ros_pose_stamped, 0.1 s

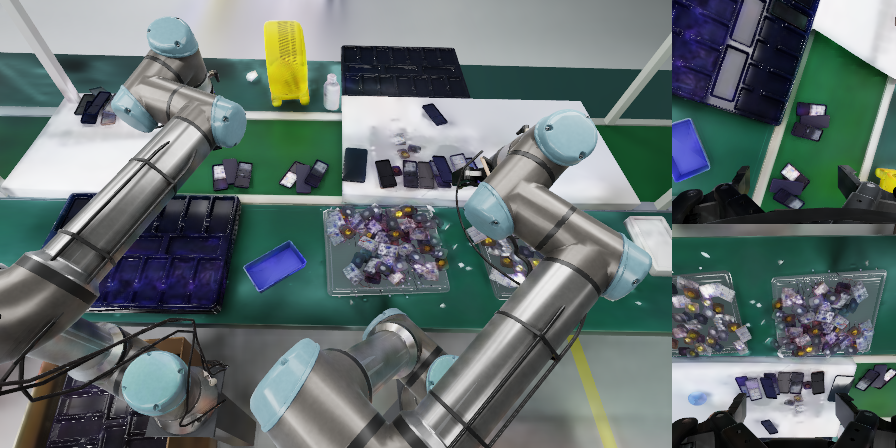R 367 -363 431, 47 -2 -88, 2 100 -1, 88. L 550 255 395, 29 6 -95, 90 32 30, 88. Camera -161 -42 1039, 57 -2 -82, 1 -100 3
right_pose: {position: {x: 0.3670, y: -0.3634, z: 0.4311}, orientation: {x: 0.006, y: 0.969, z: -0.008, w: 0.245}}
right_gripper: {position: 0.0876}
left_pose: {position: {x: 0.5499, y: 0.2548, z: 0.3948}, orientation: {x: 0.572, y: 0.806, z: 0.109, w: 0.105}}
left_gripper: {position: 0.0876}

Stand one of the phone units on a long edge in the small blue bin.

left_pose: {position: {x: 0.6091, y: 0.2028, z: 0.3507}, orientation: {x: 0.727, y: 0.675, z: 0.116, w: 0.050}}
